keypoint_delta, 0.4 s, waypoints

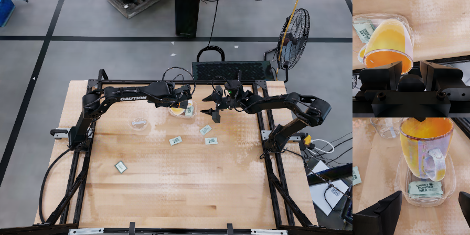R 137 926 483, -85 51 15, 18 0 98, 56. L -31 904 501, 5 87 49, -98 -4 17, 29. Camera 1020, 0 91 41, 100 0 0

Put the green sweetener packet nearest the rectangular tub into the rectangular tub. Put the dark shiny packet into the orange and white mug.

R509462498502500504500500495 L500461488467499505531502494
